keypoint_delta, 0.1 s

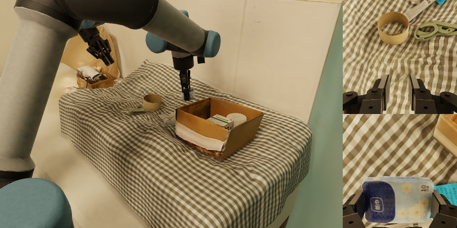R 62 441 965, 14 99 2, -8 3 -100, 65. L -264 358 1114, 54 82 -19, -33 0 -94, 22. Camera 699, 0 48 88, 100 0 0

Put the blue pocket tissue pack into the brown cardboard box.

R515444455507502442477499533 L500500500498500496501500504
